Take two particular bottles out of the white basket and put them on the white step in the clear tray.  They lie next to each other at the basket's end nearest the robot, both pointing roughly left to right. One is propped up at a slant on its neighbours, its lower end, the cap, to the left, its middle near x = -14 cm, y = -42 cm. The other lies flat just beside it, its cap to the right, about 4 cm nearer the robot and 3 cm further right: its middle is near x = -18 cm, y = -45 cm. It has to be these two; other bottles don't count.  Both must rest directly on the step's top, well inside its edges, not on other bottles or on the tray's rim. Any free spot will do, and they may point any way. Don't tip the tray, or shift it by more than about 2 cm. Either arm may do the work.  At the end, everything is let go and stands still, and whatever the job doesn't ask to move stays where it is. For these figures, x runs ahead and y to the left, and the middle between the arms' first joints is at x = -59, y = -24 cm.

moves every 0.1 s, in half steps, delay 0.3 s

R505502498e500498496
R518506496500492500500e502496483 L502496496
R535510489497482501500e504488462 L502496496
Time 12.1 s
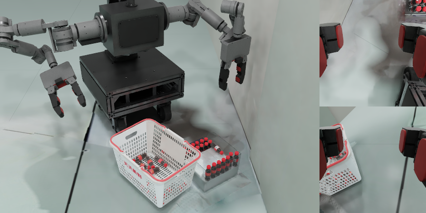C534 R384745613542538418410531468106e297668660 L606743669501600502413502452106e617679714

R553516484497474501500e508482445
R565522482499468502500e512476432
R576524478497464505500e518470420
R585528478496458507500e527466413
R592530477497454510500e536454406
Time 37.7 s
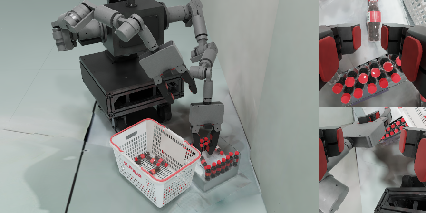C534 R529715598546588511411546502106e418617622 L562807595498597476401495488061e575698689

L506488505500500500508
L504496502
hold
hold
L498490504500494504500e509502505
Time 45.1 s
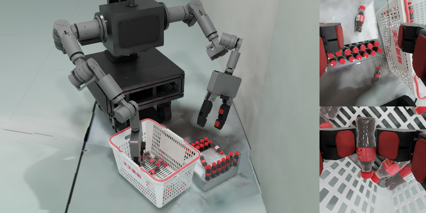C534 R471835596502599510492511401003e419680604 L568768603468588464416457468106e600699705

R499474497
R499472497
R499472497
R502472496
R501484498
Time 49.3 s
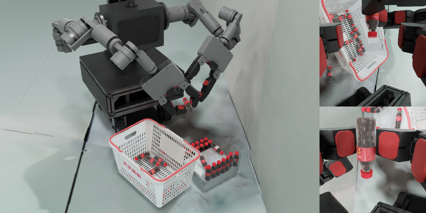C534 R536730586557581514420559486003e417631610 L541716604445565447430430487106e610689710

L495506493508508502500
L488512483516514504500
L488502487510510503500
L487502486510512503500
L488512483516516504500
L488504487511510501500
L486502493503504499490
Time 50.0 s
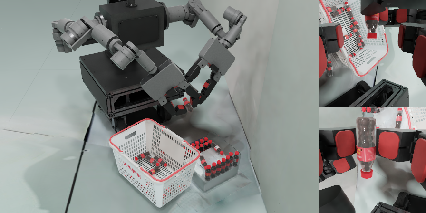C534 R536730586557581514420559486003e417631610 L539719601440568457430430486106e607683704

L486512493500500500490e480516487
L487516491500500500496e479524489
L486518493500500500487
L486518493500500500496
L484516492500500500488
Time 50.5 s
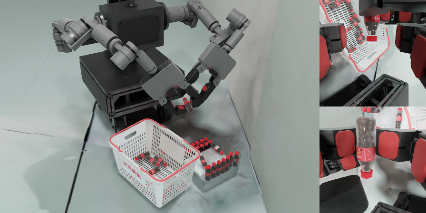C534 R536730586557581514420559486003e417631610 L536721598438570465430430486086e601677697

L489510495500500500460
L495506497500500500460
L498502499500500500475
L499500497500500500474e488508494
L499500497500500500489e486508493
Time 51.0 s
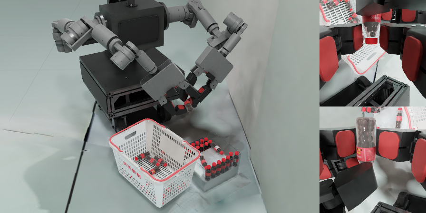C534 R537729586557581515421559486003e417631610 L533725597438570465430430486029e598680695

L498500499500500500494
hold
hold
R500500500500500500540
R498500499500500500540
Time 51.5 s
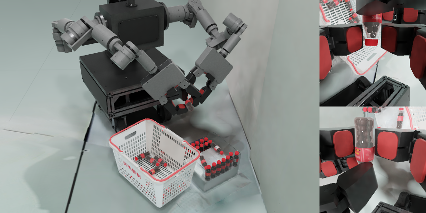C534 R537729586558580515421559486003e417631610 L533726596438570465430430485010e597681695

R498498499500500500540
R497494501500500500540
R491492500499500502540 Le489508495
R490484497500500500529 Le488508494
R493484496500500500516
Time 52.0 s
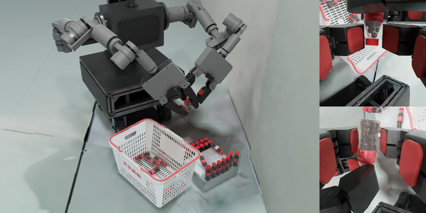C534 R537729586557580515421559486065e417631610 L532726597437570465430430485007e596681695

R493488496500502500505
R492488498
R492488498
R495488497
R495490497
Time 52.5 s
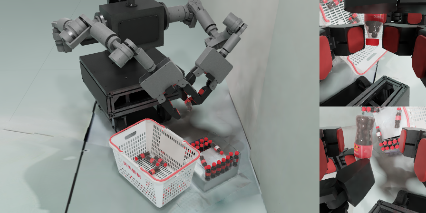C534 R534727586557581515420558485106e416629611 L533725596438570465430430485006e595682694

R495490497
R495490497
R496492498
R496494498 Le488508496
R496494498 Le488508496
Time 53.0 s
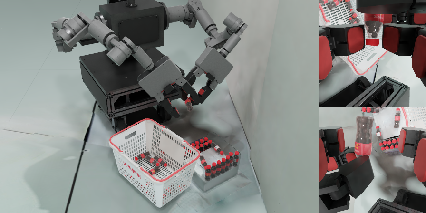C534 R533725586557581514420559486106e414627611 L533725596438570465430430485006e595682694

R498494499
R498494499
R497494501
R496494498
R496494498
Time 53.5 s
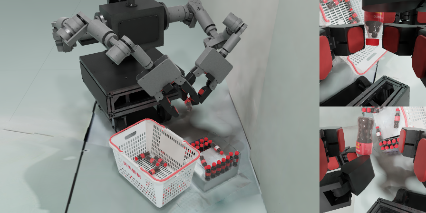C534 R532723585557581514420559486106e413626611 L533725596438570465430430485006e594682693

R498496499
R498494499
R498494499
R496494498
R496496498
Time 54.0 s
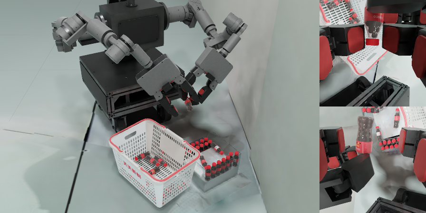C534 R531722585557581514420559486106e413625611 L533725596438570465430430485006e594682693

R498494499
R498496499 Le490506497
R500498500 Le490506497
hold
hold
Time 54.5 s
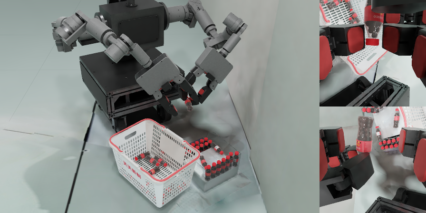C534 R530721585557581514420559486106e412625611 L533725596438570465430430485006e594683693

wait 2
L505512498499502497497e498504499
L516546495498504490497e494512499
L533590492497508479497e487522498
L552630495497512467497e480532499
L568654499495516457497e476540499
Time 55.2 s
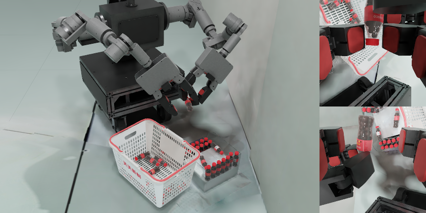C534 R530721585557581514420559486106e412624611 L534727596439571465428431487006e592684693

L580670505496524451497e471544499
L589672514499530445497e465542498
L596664522500536444497e463544502
L596650527500542442497e464546504
L595628526501544445497e463544506
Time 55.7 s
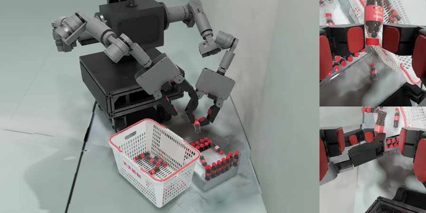C534 R530721585557581514420559486106e412624611 L550764596462588470408461503006e586693693

L585604523503546450497e465540507
L573580519503542454497e468534506
L559556512504536462497e472528506
L543538508504528471497e478518504
L523520503502518483497e486512502
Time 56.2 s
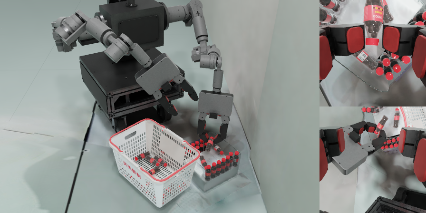C534 R530721585557581514420559486106e412624611 L574798602499598478409508540006e578703694

L510508503501506494497e495504502
hold
hold
hold
hold
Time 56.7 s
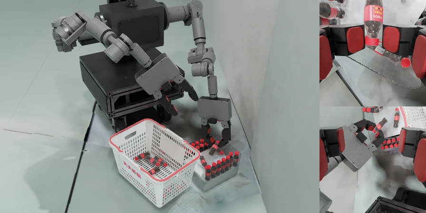C534 R530721585557581514420559486106e412624611 L581805604512597480420522556006e574707695

L499510497
L501518494504500502497
L504522493e504472484
L503520490502498501497
L502522492504498502497
L502520492
L499518488501500503497
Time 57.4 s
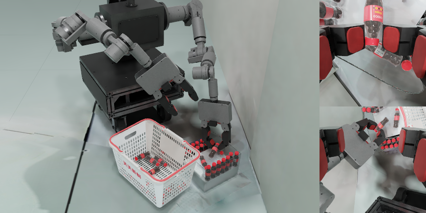C534 R530721585557581514420559486106e412624611 L581809603512598481420520556006e573704693

L500520491e493462478
L501518494e497470485
L499516497e494480490
L500510500e493486492
L500506500e493486492
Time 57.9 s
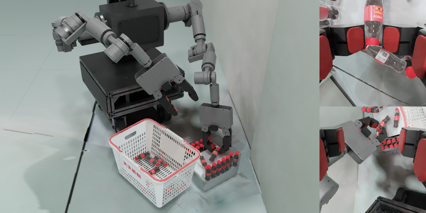C534 R530721585557581514420559486106e412624611 L582815601510598483419518556006e572698689

L500504500e493486492
Le493486492
L500502500502498501540e491488491
L501500498502498501540e490488493
L499496497500500500537
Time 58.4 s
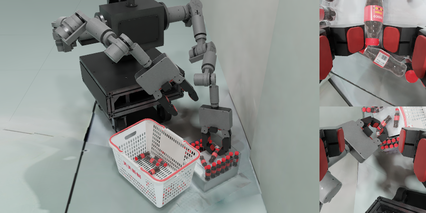C534 R530721585557581514420559486106e412624611 L582817601510598483419518556006e573696688

L498496499500502500510e510504503
hold
L501498503
L500488500
L499478502500498500505
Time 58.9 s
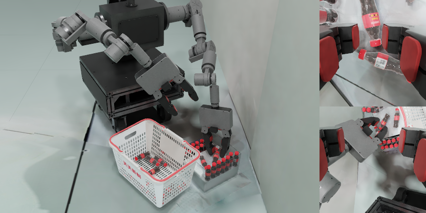C534 R530721585557581514420559486106e412624611 L582817601510598483419518556059e572694687

L499476502e517504506
L501476503
L496476500500500500510
L493478496
L491478495
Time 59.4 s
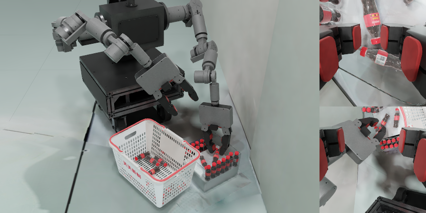C534 R530721585557581514420559486106e412624611 L582812601510598483419518555053e574695688

L489478495500500500508
L490476493500500500521
L488476494500500500531
L488478494500498500531
L489478495500498500523
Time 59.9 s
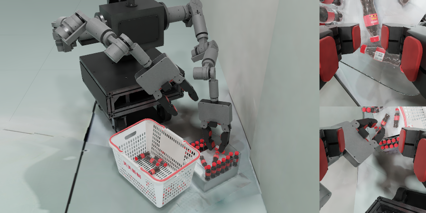C534 R530721585557581514420559486106e412624611 L580807601510598484419518556062e575694688

L494486495500500500508
L499496497
hold
hold
hold
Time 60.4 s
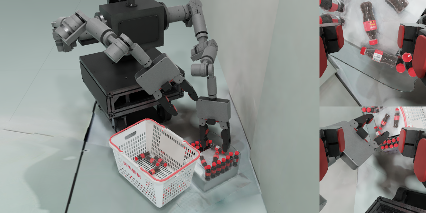C534 R530721585557581514420559486106e412624611 L577803600510598483419518555106e575692687

L487480507500484513500e513490502
L465426520500454540500e553486516
L457370523497436559500e580482527
L468374515498450548500e570486526
L491438509501480521500e530490511
L497486501
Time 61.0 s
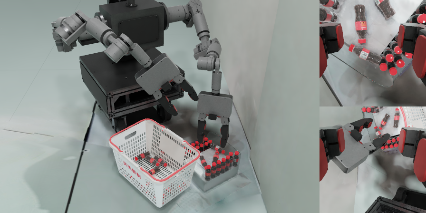C534 R530721585557581514420559486106e412624611 L572792602495598483407501537106e580691688

hold
hold
hold
hold
hold
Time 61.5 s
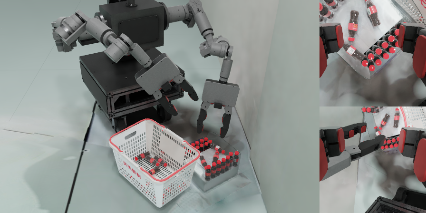C534 R530721585557581514420559486106e412624611 L570780603483597481403488522106e588689691

hold
hold
hold
hold
hold
hold
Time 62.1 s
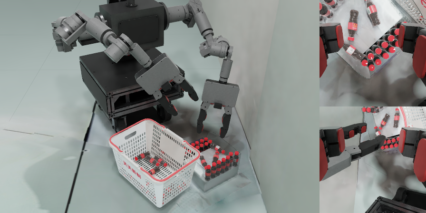C534 R530721585557581514420559486106e412624611 L570780603483597481403488522106e588688691

hold
hold
hold
hold
hold
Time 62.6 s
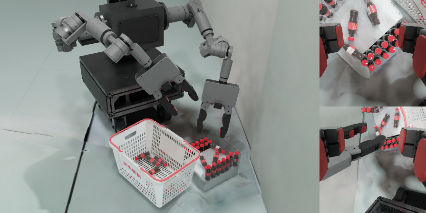C534 R530721585557581514420559486106e412624611 L570780603483597481403488522106e588688691

hold
hold
hold
hold
hold
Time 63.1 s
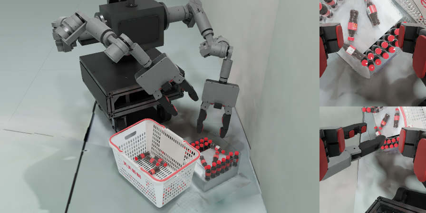C534 R530721585557581514420559486106e412624611 L570780603483597481403488522106e588688691

done
